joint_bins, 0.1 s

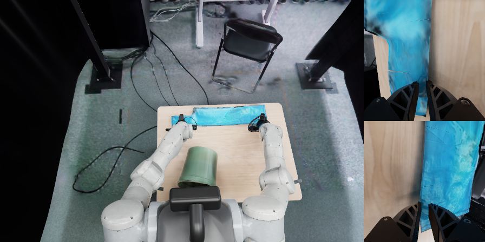R joints -61 -58 67 -37 -62 -8 25, 531 -463 33, 56 -14 -82, 83 9 55, 9. L joints 53 -93 -41 -38 51 31 -35, 536 23 26, 47 0 -88, -88 1 -47, 9. Camera 21 32 1316, 39 -1 -92, -3 -100 0

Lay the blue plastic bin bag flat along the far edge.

128 127 128 130 128 128 126 0 128 128 128 129 128 128 129 0
